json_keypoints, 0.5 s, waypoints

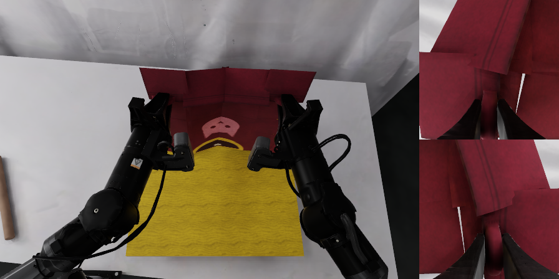R 379 -122 438, 97 23 -11, 13 -8 99, 13. L 358 107 443, 98 -18 -12, -14 -11 -98, 13. Camera 81 -5 899, 41 4 -91, 9 -100 0
{"right": {"points": [263.3, -149.6, 451.8, 377.2, -120.8, 422.3, 381.5, -123.4, 454.5]}, "left": {"points": [240.2, 128.2, 457.0, 355.3, 105.4, 426.8, 359.7, 108.8, 459.1]}}

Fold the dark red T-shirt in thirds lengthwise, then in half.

{"right": {"points": [321.0, -143.5, 510.4, 439.3, -119.0, 511.3, 435.6, -119.3, 540.0]}, "left": {"points": [297.9, 121.6, 512.8, 418.4, 112.3, 514.4, 414.2, 111.8, 544.2]}}
